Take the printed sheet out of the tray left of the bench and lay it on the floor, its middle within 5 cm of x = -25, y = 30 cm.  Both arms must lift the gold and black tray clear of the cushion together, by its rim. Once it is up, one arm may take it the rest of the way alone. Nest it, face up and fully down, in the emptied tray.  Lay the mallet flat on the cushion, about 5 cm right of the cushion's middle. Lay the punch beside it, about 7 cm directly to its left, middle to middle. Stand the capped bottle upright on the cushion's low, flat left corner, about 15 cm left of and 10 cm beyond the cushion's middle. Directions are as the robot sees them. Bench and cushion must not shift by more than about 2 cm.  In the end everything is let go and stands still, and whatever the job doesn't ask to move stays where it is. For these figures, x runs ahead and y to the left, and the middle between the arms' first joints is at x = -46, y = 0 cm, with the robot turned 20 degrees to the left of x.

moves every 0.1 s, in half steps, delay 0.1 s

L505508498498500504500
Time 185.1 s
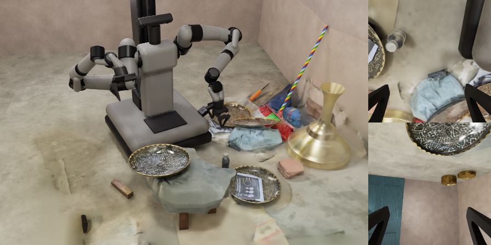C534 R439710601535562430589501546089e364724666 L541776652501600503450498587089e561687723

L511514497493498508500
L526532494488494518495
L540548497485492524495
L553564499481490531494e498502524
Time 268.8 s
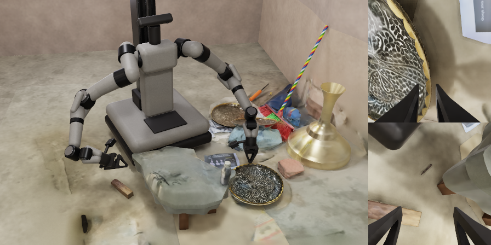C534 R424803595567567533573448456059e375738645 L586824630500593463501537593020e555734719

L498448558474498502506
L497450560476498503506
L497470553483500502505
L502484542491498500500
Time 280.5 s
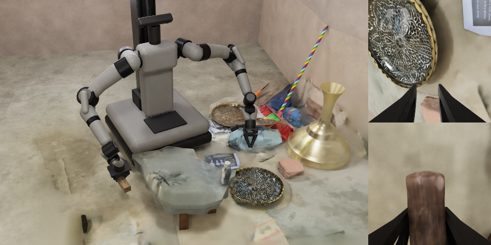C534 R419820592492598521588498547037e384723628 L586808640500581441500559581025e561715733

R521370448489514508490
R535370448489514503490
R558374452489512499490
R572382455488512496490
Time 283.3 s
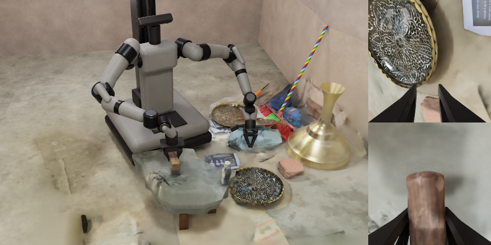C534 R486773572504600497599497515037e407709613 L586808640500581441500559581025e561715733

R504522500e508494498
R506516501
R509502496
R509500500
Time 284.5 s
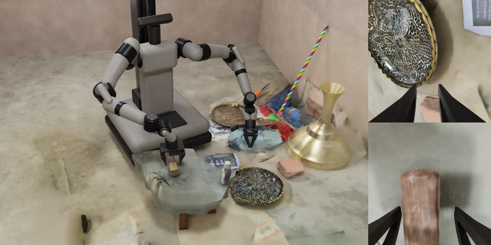C534 R486778571504600498599497516061e409709612 L586808640500581441500559581025e561715733

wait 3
R499492502 L485502499504498500500
R499484502 L469504499506496501500
R495466502 L431512502518492505500
R490450501 L409516505527488505500
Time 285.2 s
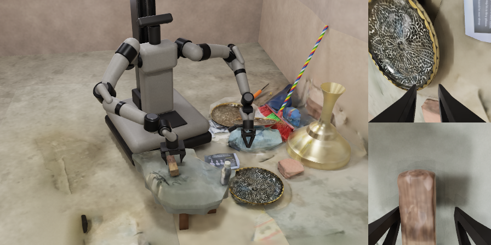C534 R487776572505600499599495516061e408708613 L581808639501583444498556583025e561715733

R461442504 L384514501530486507500
R439442508 L380512499531484505500
R401448510497504505500e423428529 L376516494530484507500
R380456517497504505500e412424541 L368518488527486510500
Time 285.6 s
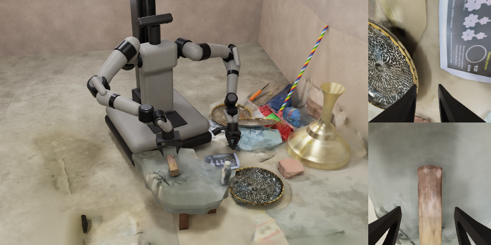C534 R478764574506600498598495517061e399699616 L556812641502594466484534593025e559718732

R381464518 L373526484519488510500
R392468515 L374532477514492512500e471576462
R425478512 L376544474509494514500e465576456
R450484509 L383548469504496514500
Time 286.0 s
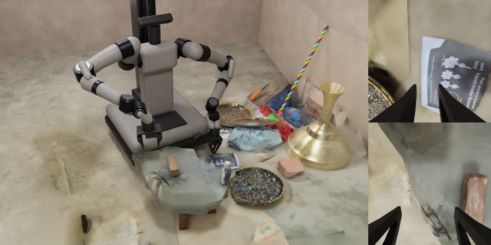C534 R459758577504600497599496515061e387688622 L533819639497597477477522595025e555731728

R476494507 L391548466502496513500
R493498508 L384550471503496515500
R500500504 L378552478504498518500
R500500504 L385546470502498517500
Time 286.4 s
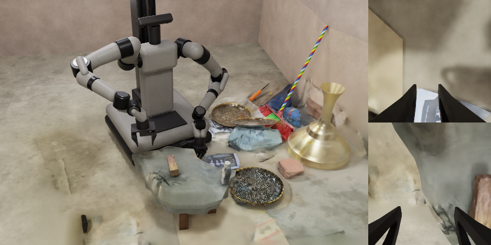C534 R455756577504600497599496515061e384685625 L512828633489597478472518594025e545745720

R500500504 L394536461500500513500
R500500504 L395530459498500512500
L402522459495502509500
L407514457495502504500
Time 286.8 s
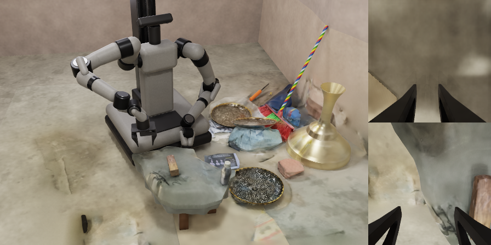C534 R455756578504600497599496515061e384685625 L493835627481596478471515594025e534755713

L412506457496504500500e450522446
L417500455496504498500e450516441
L429496455498504492500
L438494455498502487500
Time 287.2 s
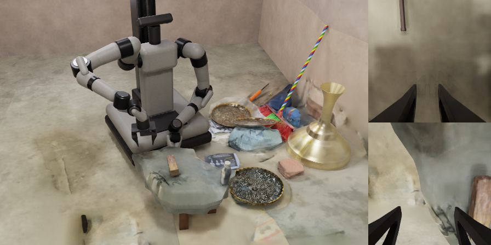C534 R455756578504600497599496515061e384685625 L475838620481596478474517595025e522760703

L440492463502502488500
L441494470504502488500
L461494475502502492500
L474492481500502496500
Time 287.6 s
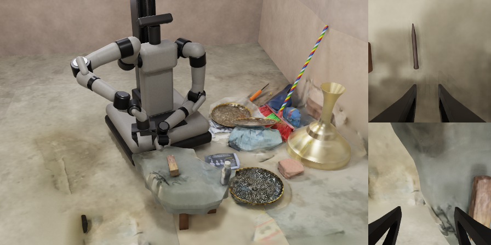C534 R455756578504600497599496515061e384685625 L464838614488597479476518596025e514761694

L491496491
L496500498
hold
hold
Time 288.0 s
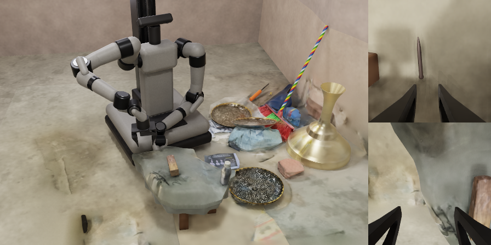C534 R455756578504600497599496515061e384685625 L463838614489597479477518596025e512761692

hold
hold
hold
hold
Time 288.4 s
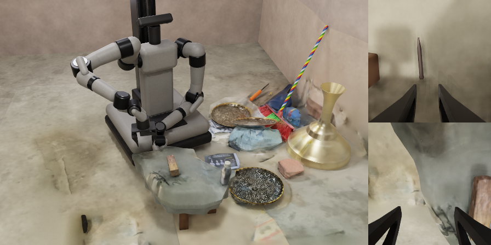C534 R455756578504600497599496515061e384685625 L463837614489597479477518596025e511761692

hold
L494502494501500498500
L487504491
L477506488502500496500
L474506486502500496500
L474510488504500497496
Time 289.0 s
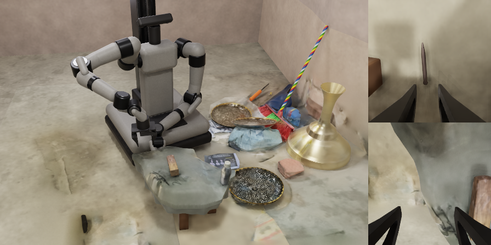C534 R455756578504600497599496515061e384685625 L461839611492598480477518596025e508760689

L478510490505500498500
L484512496
L487510495
L490510497
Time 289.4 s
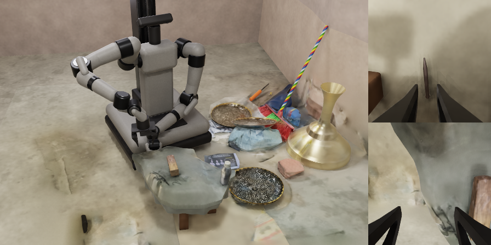C534 R455756578504600497599496515061e384685625 L458841610494598483478515596022e503760685

L495508497
L497506496
L498506495
L497508496
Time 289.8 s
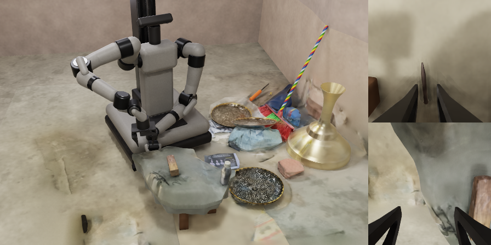C534 R455756578504600497599496515061e384685625 L458842610494599484478514596022e502760684

L496506495
L497506496500500500479
L496506498500500500478
L498504495497500501489
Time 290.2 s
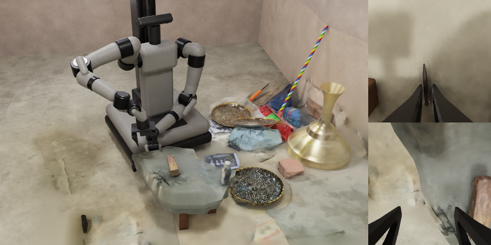C534 R455756578504600497599496515061e384685625 L457842610494599485478513597005e502760684

L501500498497500501495
hold
hold
hold
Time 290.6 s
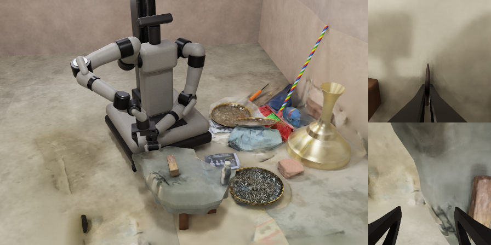C534 R455756578504600497599496515061e384685625 L457842609494599484478514596005e502759684

hold
hold
hold
hold
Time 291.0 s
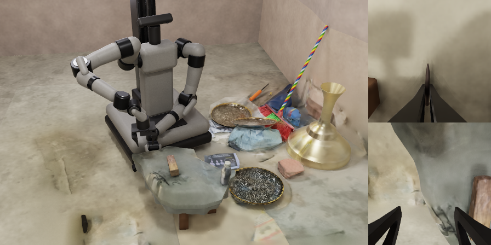C534 R455756578504600497599496515061e384685625 L458842610494599484478514596005e502760684

hold
L499496502
L501492503497500501496
L505484507496500503496
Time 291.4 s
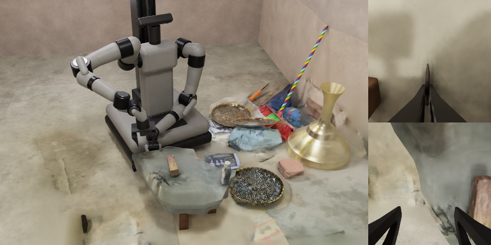C534 R455756578504600497599496515061e384685625 L457841609494598483478515596005e503760685

L513480514496498503496
L532482522497498505496
L546482525496500507496
L566492533497500510496
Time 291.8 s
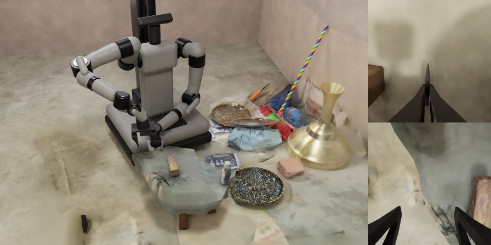C534 R455756578504600497599496515061e384685625 L460837612490597479476518595005e509761690

L577500539497498514496
L594502541498496512496
L593504546501496512496
L594498548502498505496
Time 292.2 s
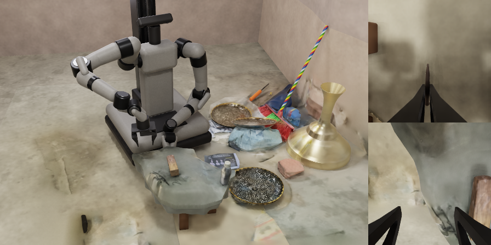C534 R455756578504600497599496515061e384685625 L476835619480595476473518595005e524759704

L597490548
L593466534494514494496
L594446514486526488496e590428528
L593424491479536484496e593412514
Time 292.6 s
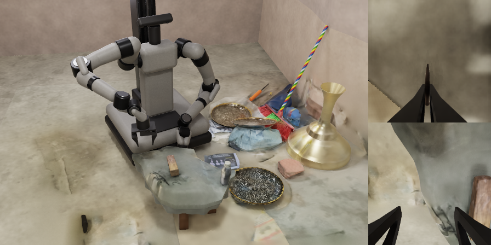C534 R455756578504600497599496515061e384685625 L491831626480595475478520595005e537753713

L588414484476544480496
L577410480478548481496
L573412478481548481496
L565412467483548482496
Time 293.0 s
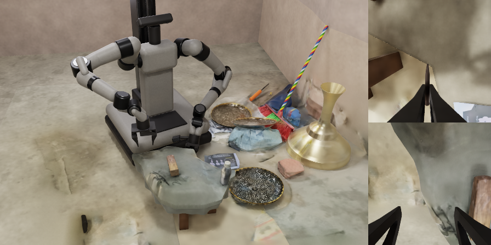C534 R455756578504600497599496515061e384685625 L506815624480592467511535593005e552736715

L562410456483548482496
L550408445484550480496
L541412440489550478496
L530420428493548476496
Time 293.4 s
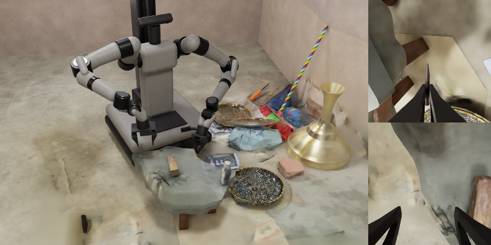C534 R455756578504600497599496515061e384685625 L516796615479591464551542575005e559721709

L516418415494548474496
L488420400496548473496
L477422390498546470496
L459428378499544468496
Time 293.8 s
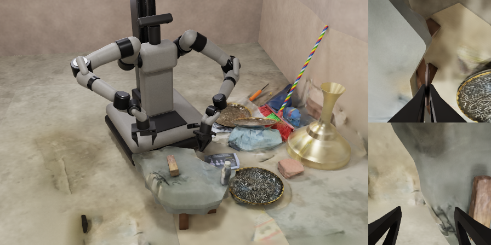C534 R455756578504600497599496515061e384685625 L517783598484594470579530554005e556716693

L445432375502542467496
L431442379504534468496
L424446384504530471496
L435460415503522477496
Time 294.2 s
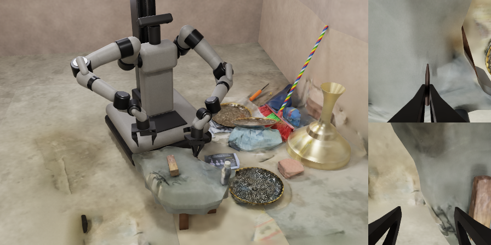C534 R455756578504600497599496515061e384685625 L507773576498597476594510534005e543711669

L450470441502516483496
L476484473500508491496
L496494491
L501496498
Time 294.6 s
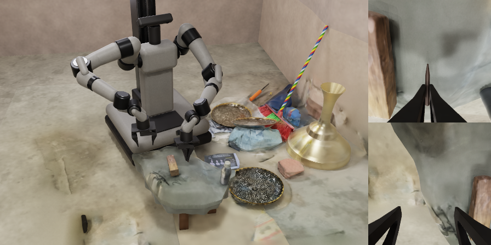C534 R455756578504600497599496515061e384685625 L501770569502597476596504527005e531707658

L504498500
L504498500
L504498500
L504498500
hold
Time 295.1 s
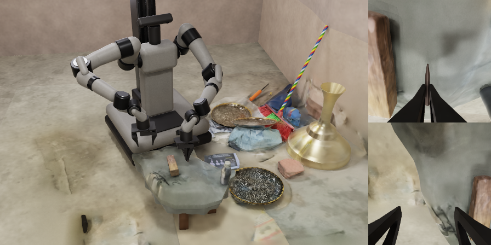C534 R455756578504600497599496515061e384685625 L501770569503597476596504527005e531707658

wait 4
L502504496
L503508495
L502518492
L497524489
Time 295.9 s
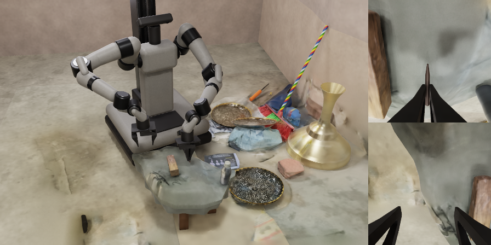C534 R455756578504600497599496515061e384685625 L504771568506597476596501529005e531708657

L490524493
L488524496
L488516496
L489512499
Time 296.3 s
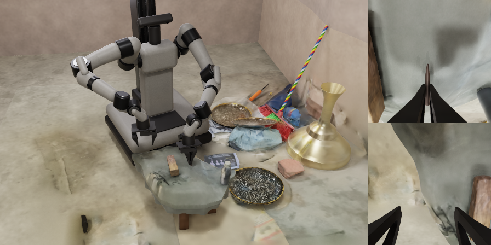C534 R455756578504600497599496515061e384685625 L504774566506597476596501528005e529708656

L488506501
L488506501
L488504501
L488504501
L488504501
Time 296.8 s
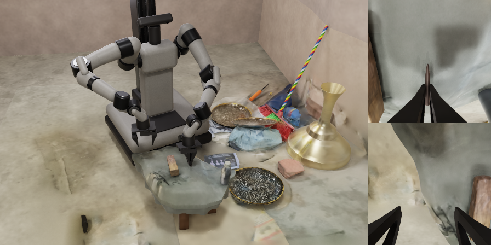C534 R455756578504600497599496515061e384685625 L504775566505597476596502528005e529709656

L493504501
L497502501
hold
hold
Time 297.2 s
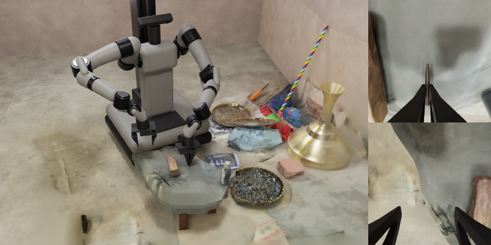C534 R455756578504600497599496515061e384685625 L503775566504597476596503527005e528709656

hold
L500502500
L500504500
L498504499
L497504501
L497504501500500500516
L497502501500500500516
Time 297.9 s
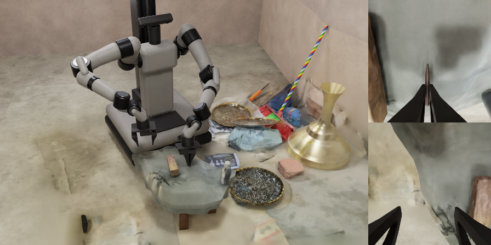C534 R455756578504600497599496515061e384685625 L503776566504597476596503527006e528709656

L500502500500500500513
hold
hold
hold
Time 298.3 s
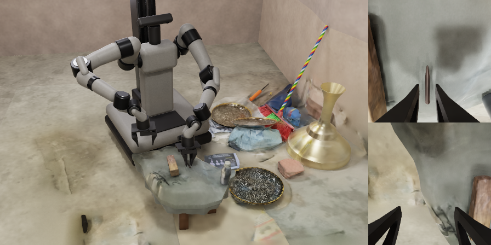C534 R455756578504600497599496515061e384685625 L503776566504597476596503527019e528709656

hold
L500494500
L500488500
L504468502
L508450502
L524430506
L535422514
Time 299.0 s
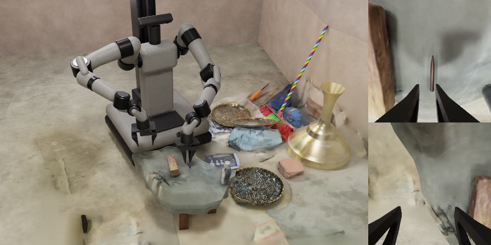C534 R455756578504600497599496515061e384685625 L501770566502597476596505527019e530706656

L543418517
L545418517
L535438514
L528456511
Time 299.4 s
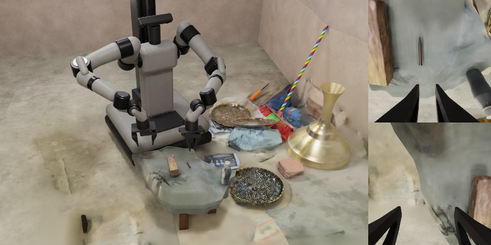C534 R455756578504600497599496515061e384685625 L507755569502597476596504527019e535699659

L517480507
L512492504
L508496502
L508496502
